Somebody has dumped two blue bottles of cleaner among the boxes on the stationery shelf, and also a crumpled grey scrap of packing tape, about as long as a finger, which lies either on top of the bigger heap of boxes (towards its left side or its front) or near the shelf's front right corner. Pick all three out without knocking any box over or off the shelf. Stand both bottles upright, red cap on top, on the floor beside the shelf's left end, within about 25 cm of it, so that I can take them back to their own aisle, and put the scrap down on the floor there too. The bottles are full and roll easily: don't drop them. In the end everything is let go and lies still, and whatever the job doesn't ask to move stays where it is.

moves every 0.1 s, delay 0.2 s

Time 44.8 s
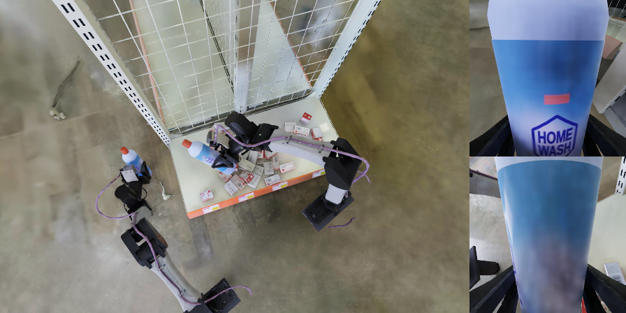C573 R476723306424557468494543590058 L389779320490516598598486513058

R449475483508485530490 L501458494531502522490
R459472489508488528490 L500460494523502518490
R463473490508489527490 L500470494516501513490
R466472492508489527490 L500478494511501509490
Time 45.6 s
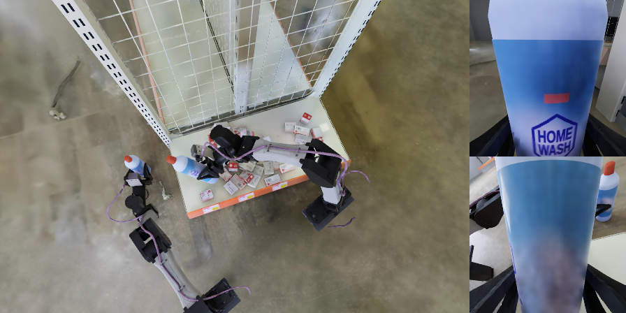C573 R462730297422546458475537589058 L389779320491491599600497509058

R475471495507491524490 L500497494503500503490
R476472495507491523490 L500500494503500502490
R477473495507491523490 L500502494502501502490
R477473494507491523490 L500504494501501501490
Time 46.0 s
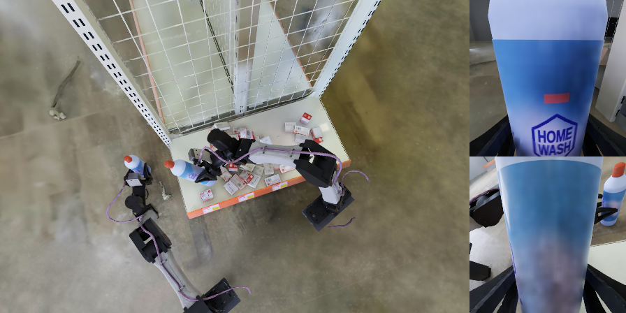C573 R460732295422544456470535589058 L389779320491491599600497509058

R478473494507491522490 L500506494
R480471495506492521490 L500506494
R482470497506493521490 L500506494
R483468499506494520490 L501506493
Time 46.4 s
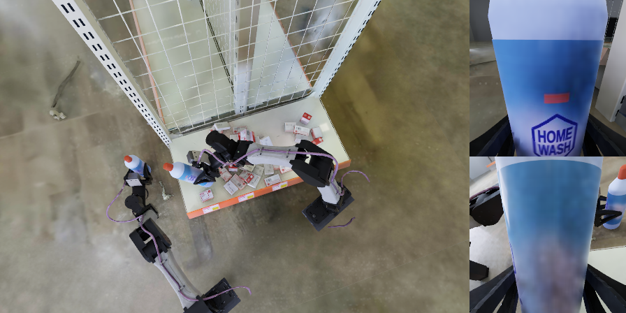C573 R459733294422543455468534588058 L389779320492491599600497508058

R483469499506494520490 L501506493
R484470499505494519490 L500506494
R484470499505494519490 L500506494
R484470499505494519490 L500506494
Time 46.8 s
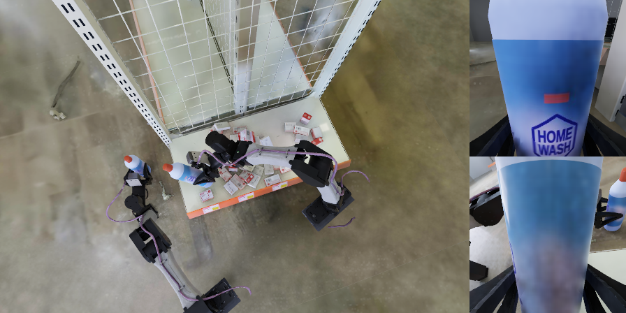C573 R458733294421542455467533588058 L389779320492491599600497508058

R484470499505494519490 L500506494
R484470499505494519490 L500506494
R484470499505494519490 L500506494
R485471500505495518490 L500506495
R487474501505496516490 L500506495
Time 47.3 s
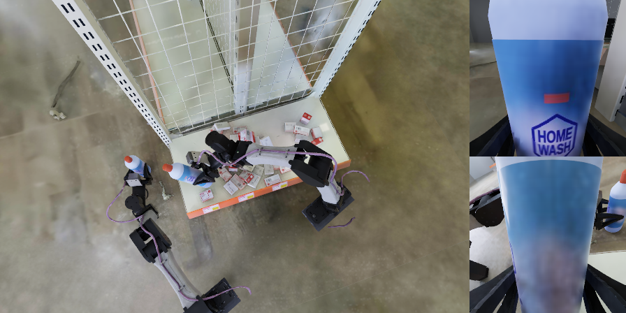C573 R457731293421539453463532587058 L389778320492489599600498508058

R489478502505498514490 L499506496
R490482503505499512490 L499506496
R491484503504500510490 L499506496
R492485503504500510490 L499506496
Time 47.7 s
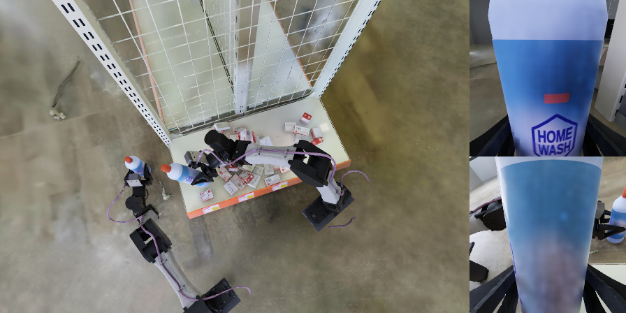C573 R456729293421536451460530587058 L389778320492489599600498508058

R492486503504500510490 L499506496
R492486503504500510490 L499506496
R492486503504500510490 L500506496
R492486503504500509490 L500506497
R492486503504500509490 L500506497
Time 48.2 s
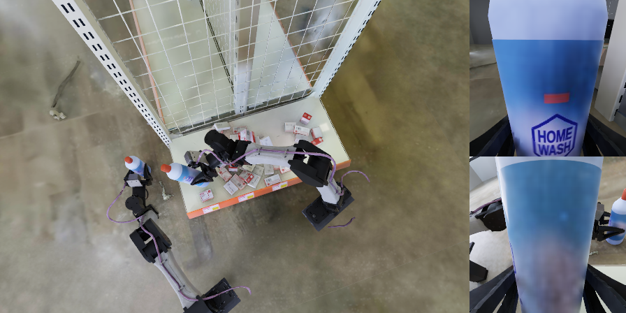C573 R456729293420536451460529587058 L389778320493489599600498507058

R492487503504500509490 L500506498
R492487503504500509490 L500506498
R492486503504500509490 L499506498
R492486503504500509490 L499506498
R492487503504500509490 L500506498498499499532
R492486503503500509490 L499505498498499499532
R492487503503500509490 L499505498498499499528
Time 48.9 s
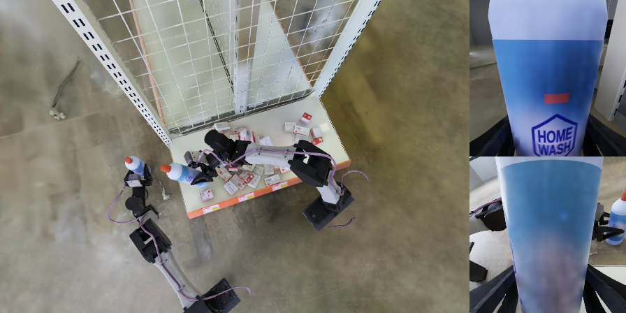C573 R456729293420536451459529587058 L389779319492489599600498507074

R492487503503500509490
R492486504504501509490 L503495503
R492486504504501509490 L504494505
R492486504504501509490 L503493505
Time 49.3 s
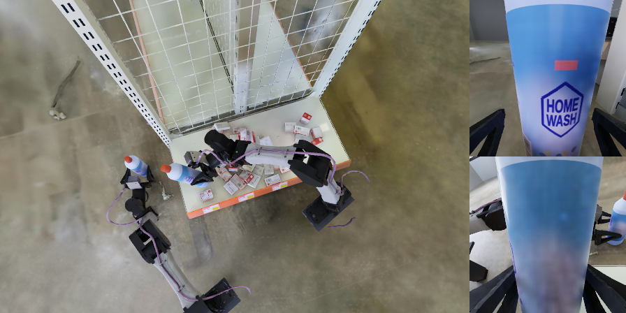C573 R456729292421536451459529587058 L388782318491492599600497509089

R492486504504501509490 L504487495498500501500
R492486504504501509490 L505482484494501500500
R492487504503501508490 L504471475491501501500
R493488503503501507490 L497442477494501506500
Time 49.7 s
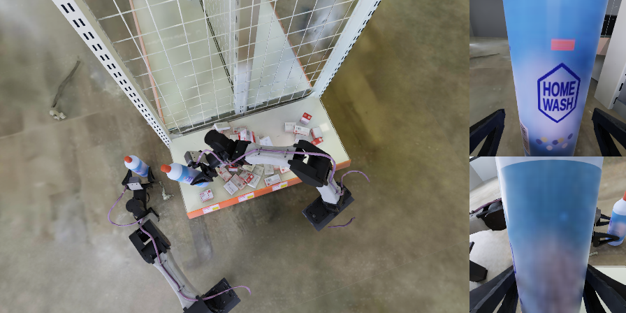C573 R455728293420534451459527587058 L392791311491504600599489509089

R495491503502501506490 L492430493501502511500
R496493502502500505490 L498427497501506508500
R496494502502501504490 L507438495497509503500
R497495502501501503490 L518445490492511497500
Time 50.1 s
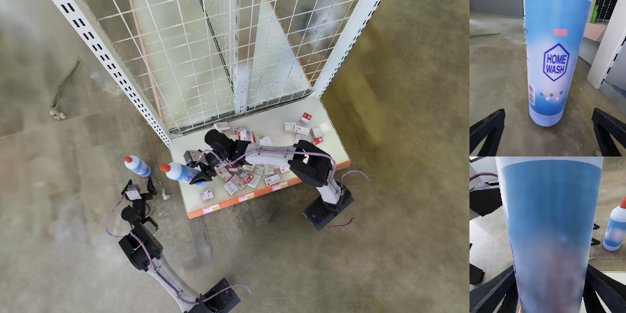C573 R455726293419533451458525587058 L389781304490508599599491510089

R497495502501501503490 L518439491493512497500
R497495502501501503490 L520436493495512498500
R497495502501501503490 L524439493495512497500
R497495502501501503490 L528445492494511496500
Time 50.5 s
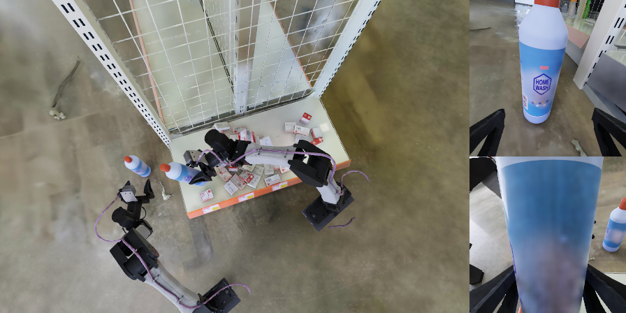C573 R455726293419533451458525587058 L394770299500519598599484503089

R497496502501500503490 L530449491494511496500
R498497501 L531450490495510496500
R499498501 L532449490495510496500
L533450489496510496500
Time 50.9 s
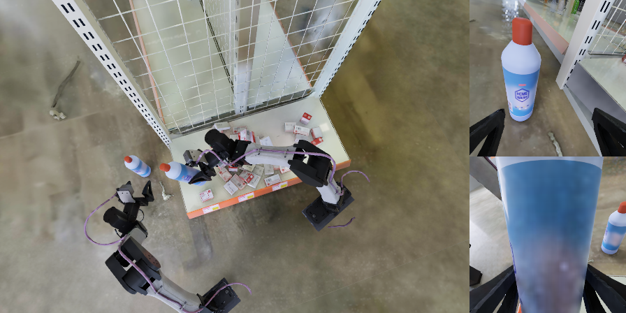C573 R454725293418531452457523587058 L401758295509526596597476497089

L535449489496510496500
L537451488496510496500
L539452488496510495500
L540453487497510495500
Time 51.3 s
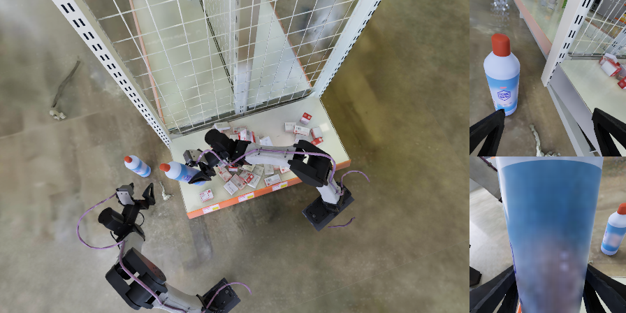C573 R454725293418531452457523587058 L408748290517531594595469493089

L541454487497509495500
L543455487497510495500
L545454488497510495500
L547454488498510496500
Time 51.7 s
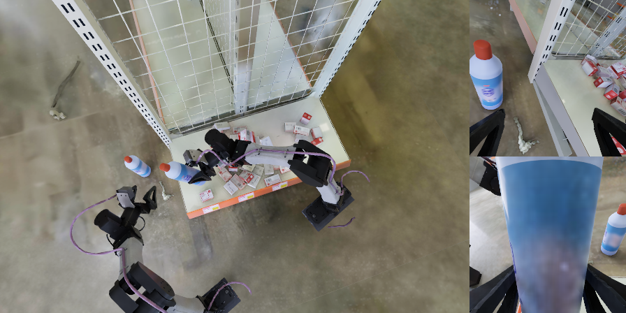C573 R454725293418531452457523587058 L416738285523534591592462491089

L548456487498510495500
L548457487498510495500
L548457487497510495500
L548457488497509495500
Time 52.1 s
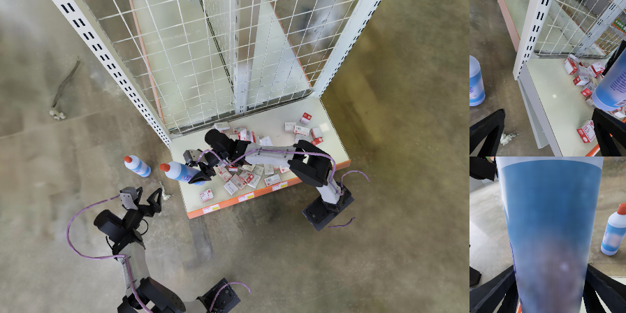C573 R454725293418531452457523587058 L425728282531537588589456488089

L549455489498509496500
L548453491499509496500
L547452491499509496500
L535459494500507497500
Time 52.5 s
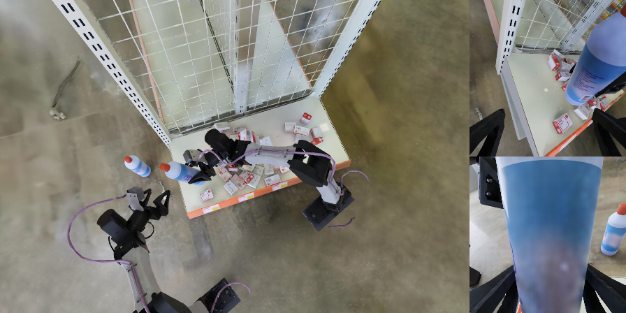C573 R454725293418531452457523587058 L436720279538540584585450485089

L525467496502505499500
L517475497503504500500
L515478498503504500500
L514477499504504501500
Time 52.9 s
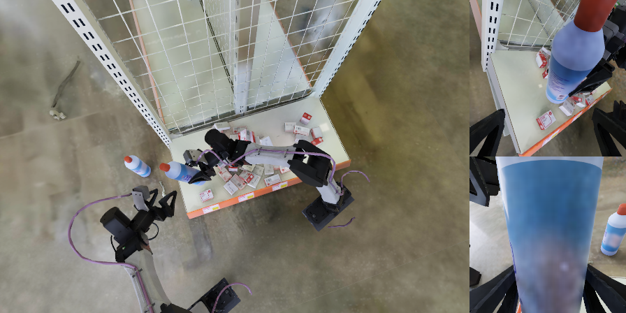C573 R454725293418531452457523587058 L441716277541541581583446485089

L514476499505504502500
L513476500505504502500
L513475500505504502500
L513475500506504502500
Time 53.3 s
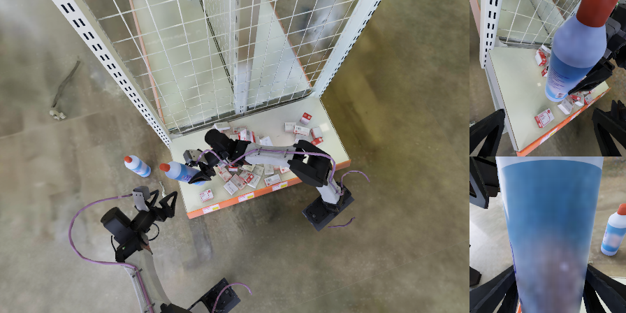C573 R454725293418531452457523587058 L442716277542541581582445485089

L513475501506504503500
L512475501506504503500
L512475501506504503500
L512475501506504503500
L512475501506504503500
L512475501506504503500
L511477500506503502500
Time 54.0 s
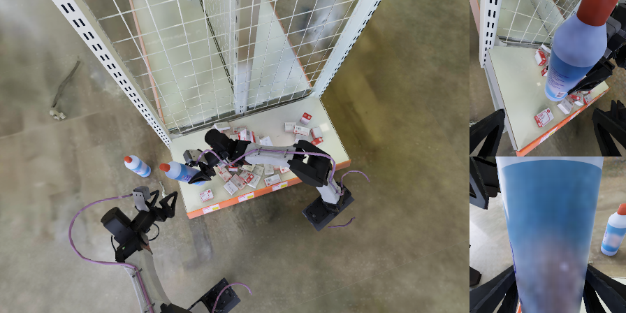C573 R454725293418531452457523587058 L442716277542541581582445485089

L508482500504502502500
L504491500
L502498501
hold
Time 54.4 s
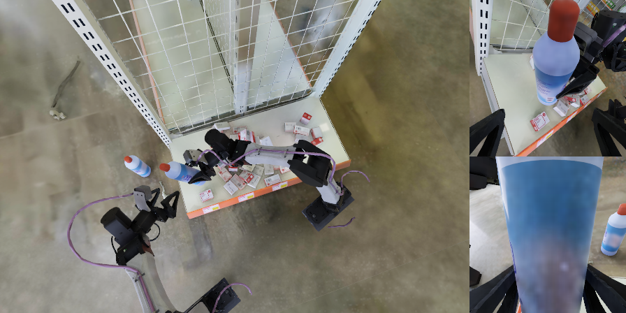C573 R454725293418531452457523587058 L445710277543538582583448480089

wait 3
L504497511501500502500
L508495521502500504500
L509495531502500506500
L504498534502498506500
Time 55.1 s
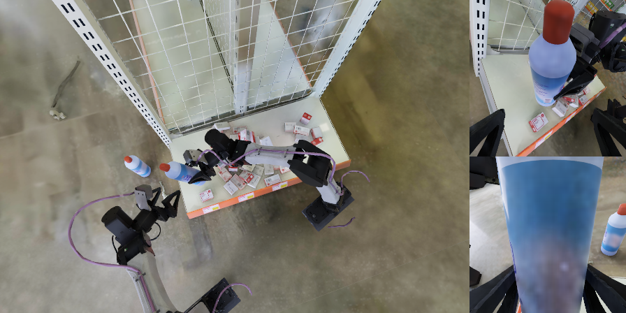C573 R454725293418531452457523587058 L448708280545538581583449478089

L497504528501497505500
L494510524499496503500
L494512521499496502500
L495510521499496502500
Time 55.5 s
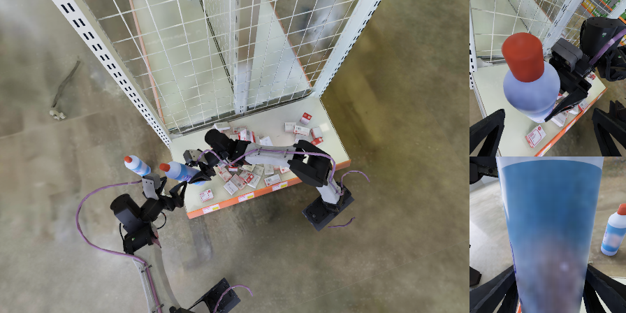C573 R454725293418531452457523587058 L451707287545538581584452476089

L495510519500496502500
L494509516500496502500
L493509515500497502500
L494509515500497502500
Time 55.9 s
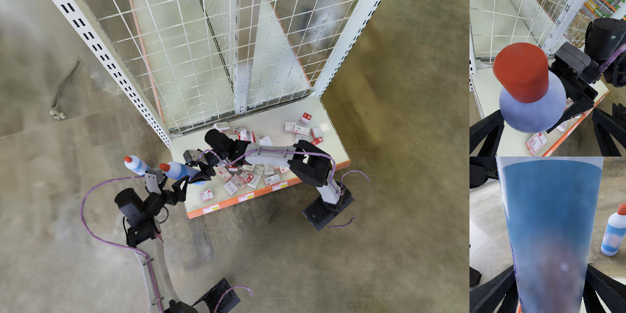C573 R454725293418531452457523587058 L452707291544538581585452476089

L494509516500497502500
L495509515500497502500
L494509513500497502500
L493508510500497502500
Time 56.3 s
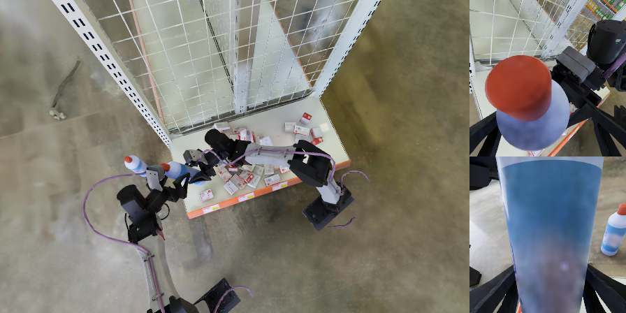C573 R454725293418531452457523587058 L453708293544539581585452477089

L492508508500497501500
L492508507500498501460
L492508507500498501460
L496507506500499501460
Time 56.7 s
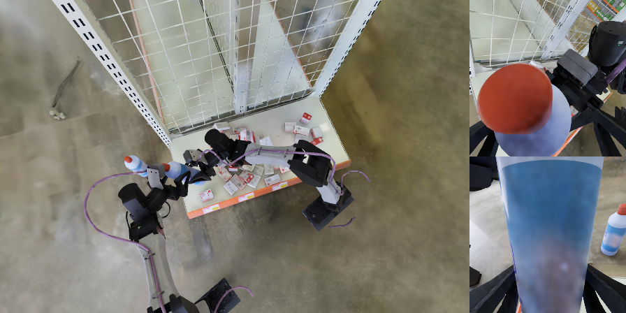C573 R454725293418530451456523587058 L452708294542539582586453479070

R499502502 L501505506500501500460
R499502502 L501505506500501500460
R499502502 L501505506500501500460
R499502502 L501505506
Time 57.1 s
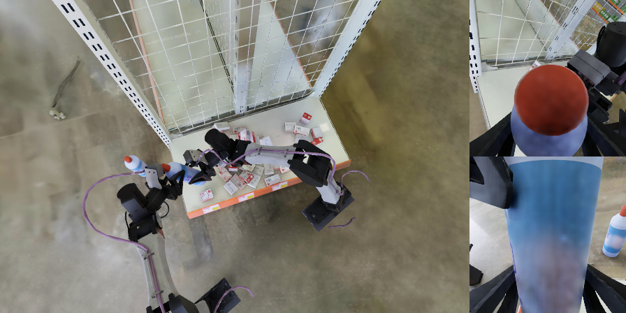C573 R454725293419530450455523587058 L451709294541540582586453480058

R499502502 L501505506
R499502501 L501505505
R499502500 L500505503
R499502499 L500504502
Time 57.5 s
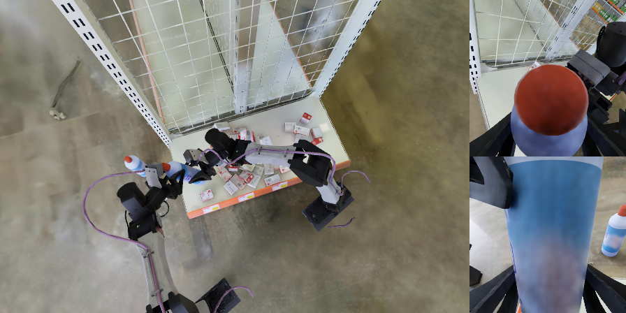C573 R454725294418530451456523587058 L451709295542539582586453479058

R499501499 L501504502
R499501499 L501504501
R499501499 L501504501
R499501499 L500504501
L501504501
L501504501
R499501498 L501504501
R499501498 L500504501
L500504501
R503515499499502493490 L502490504506502502490
R507530499497504487490 L503476507512504504490
R508531499497504487490 L503475507512504504490
R508530499497503487532 L503476507512504504490
R508530498497503487532 L503476506512504504490
R508530498497503487528 L504475506511504504490
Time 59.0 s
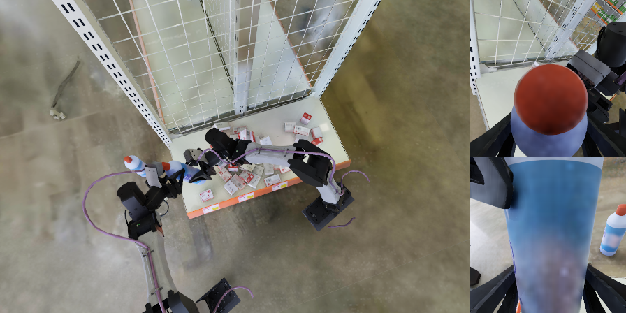C573 R453725294417531453458522588074 L451709296542539582586453478058

R512531499495502487500 L500473504512503504490
R513532502495501487500 L497471503512502504490
R514531502495501487500 L496471503512502504490
R514531501495501487500 L496471503512502504490
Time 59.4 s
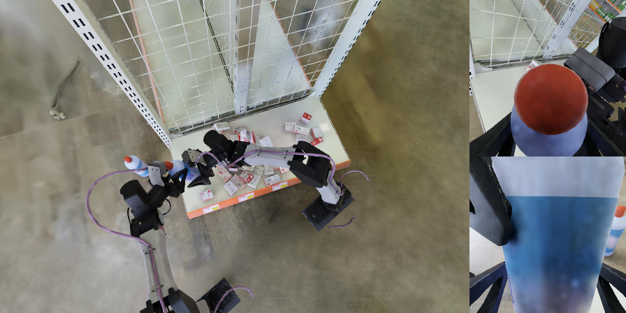C573 R452725293417531455459521589089 L453710297543539581585453477058

R525528507495501487500 L496471503512502504490
R535524513495500487500 L496471503512502504490
R546519518494500487500 L487473500513500506490
R554514520494499488500 L480476497512499507490
R553505518495498492500 L469480492511497509490
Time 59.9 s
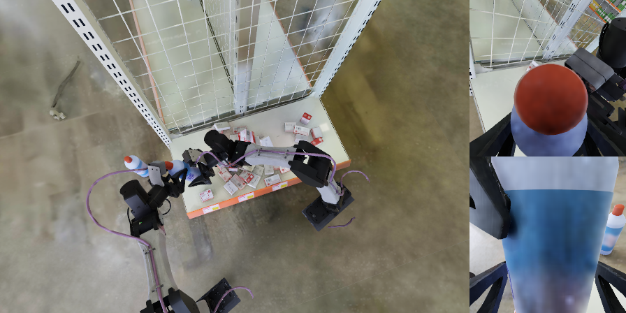C573 R457724297416532456461521590089 L452709297543538582586454476058

R549500512496495495500 L460485488510495511490
R546498508496494497500 L456488485510494513490
R545498507496493497500 L456491485509494513490
R538508502494494495500 L458495484508494514490
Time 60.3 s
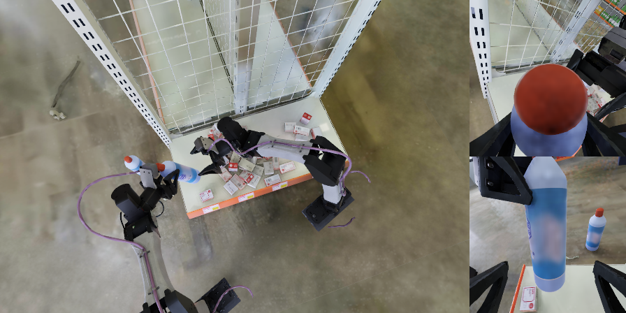C573 R466714305414528457460515590089 L440709294535537586590461480058

R529518497493495492500 L459497485507494514490
R523528492492496489500 L460503486506494514490
R520532491492497488500 L459508487505494514490
R519532491491497488500 L460516488504494514490
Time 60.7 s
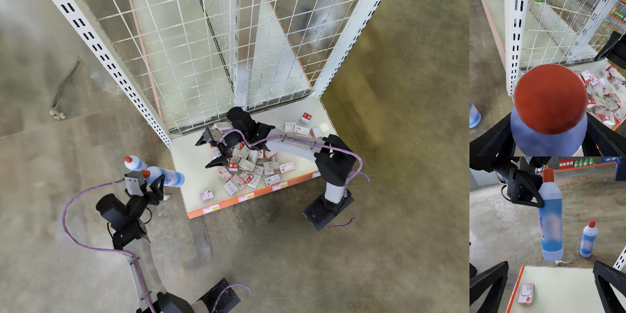C573 R469709308414525456458511590089 L429711289526538589594470485058

R519532492491497488500 L461524490502494514490
R519531492492497488500 L463529490501494513490
R519531492492498488500 L464529490501494513490
R518531493492498488500 L465528490502494514490
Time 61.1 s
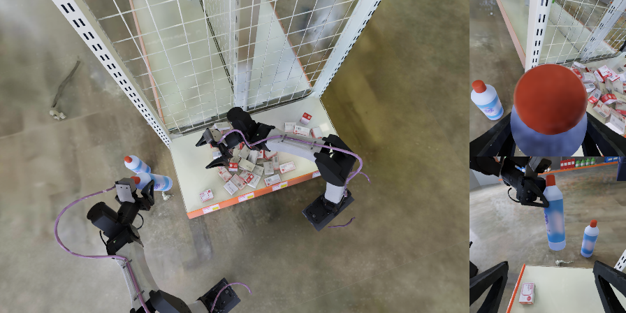C573 R470709307414524456457512590089 L420718286519540589597477490058

R518531493491498488500 L465528490502494515490
R518530493492498488500 L466528491502495515490
R518530493492498488500 L466528491501495515490
R518530493492498488500 L468529491501495515490
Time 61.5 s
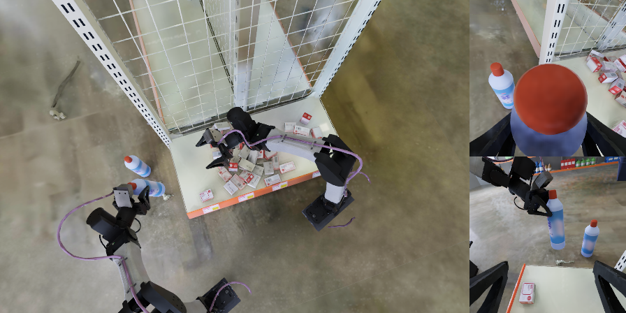C573 R470710307414525455457512590089 L412730283512544589598483495058

R518530493491498488500 L469529490501494515490
R518530493491498488500 L471531491501494515490
R516527494492498489500 L472532491500494515490
R514522495493499490500 L477533494501496514490
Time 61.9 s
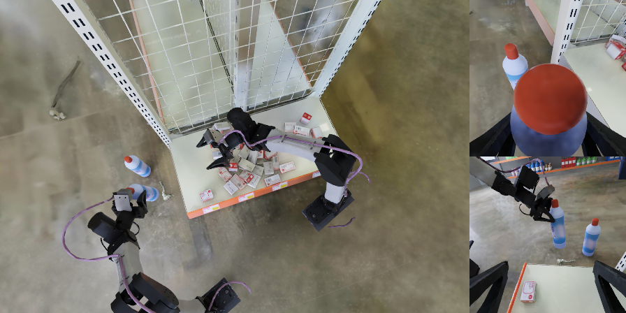C573 R471712306415526454457514589089 L405744280505548588600492499058

R514521495494499491500 L481531496502497512490
R514521495494499491500 L485519498504498510490
R514521496494499491500 L488514496503498508490
R513521496494499491500 L489509495502497507490
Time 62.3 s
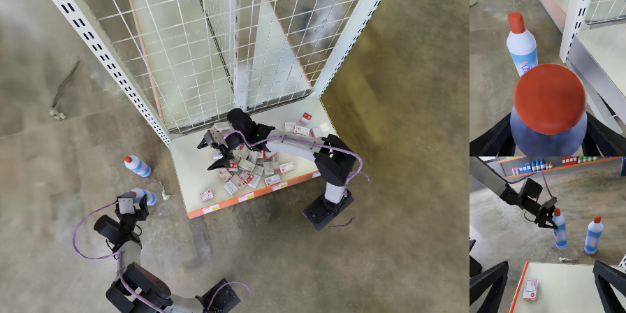C573 R471712306415526454456514589089 L403756279501550586600495501058

R513520496494499491500 L489509495501497506490
R513520496494499491500 L490511494500497505490
R513520496494499491500 L491508494500497504490
R513520497494499491500 L492507493499497503490
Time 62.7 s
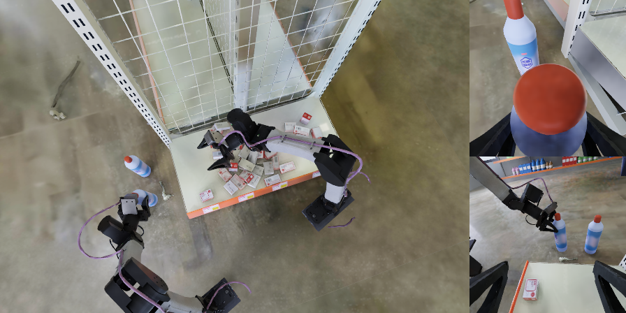C573 R471712306415526454456514589089 L402760279501551586600496502058

R513520497494499491500 L493505492499497503490
R512518496494499492500 L493506492499497503490
R511517495494499493500 L494508491498497502490
R510516496495499493500 L495510490497497501490
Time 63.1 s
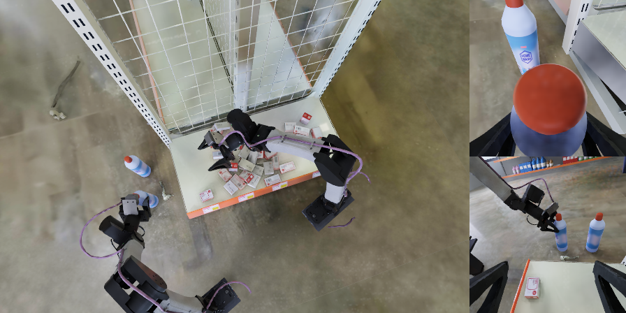C573 R471713306416527453456516588089 L402762278500552585600496503058

R510514496495499493500 L495511489497497501490
R509513497495499494500 L496509490498497501490
R509512497495499494500 L496507491498497501490
R509512497496499494500 L495506491499497502490
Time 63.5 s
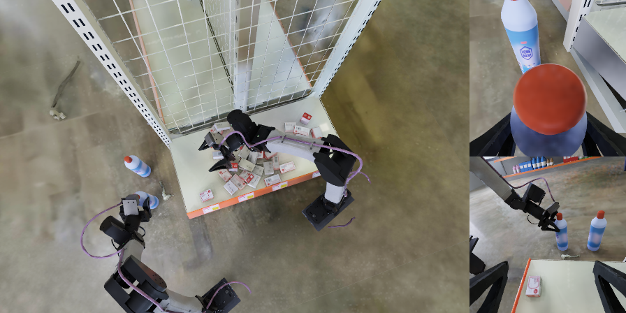C573 R472714305416527453456517588089 L402763278499554584600495504058

R509512497496500494500 L494504492499498502490
R509512497496500494500 L495503493
R509512497495500494500 L494502493
R509512497495500494500 L494502493
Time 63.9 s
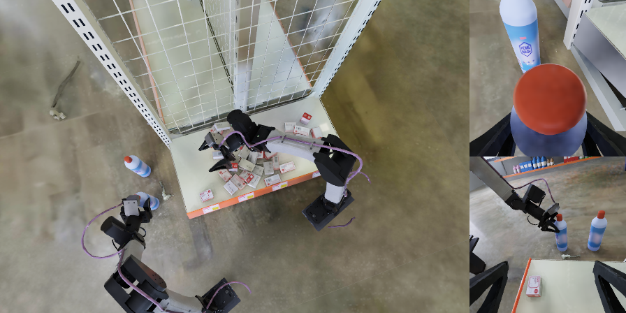C573 R472714305416528453456517588089 L402764277499554584600495504058

R509512498496500494500 L494502493
R508512497496500494500 L494502493
R508511498496500494500 L494502493
R508511498496500494500 L495502494
R509511498496500494500 L497502496
R508511498496500494500
R508511498496500494500
R509511498496500494500
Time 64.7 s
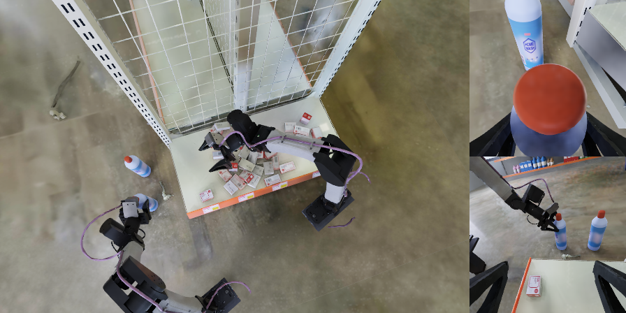C573 R472714305416528453456517588089 L401765276498555584600496505058

R509511498496500494500
R508512498496500494500
R508512498496500494500
R508511498496500494500
R508511498496500494500
R509511498496500494500
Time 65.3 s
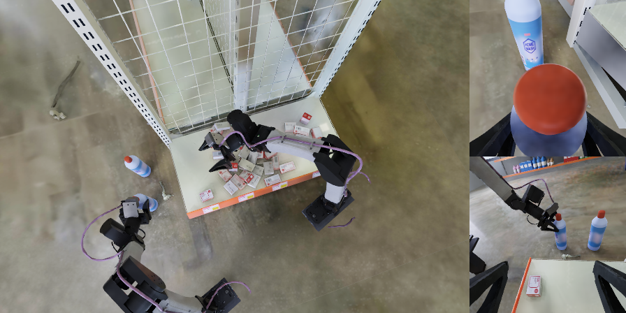C573 R472714305416528453456517588089 L401765276497554584600497505058

R509511498496500494500
R509512498496500494500
R508512498496500494500
R508511498496500494500
R508511498496500494500 L501503498498499499490
R508512498496500494500 L502507496497498498490
R508512498496500494500 L503510494496498497490
R509512498496500494500 L504514493494498496490
R508511498496500494500 L504514493494498496532
R508512498496500494500 L504513493494498496532
R508511498496500494500 L504513493494498496528
R509511498496500494500 L506514492494498495500
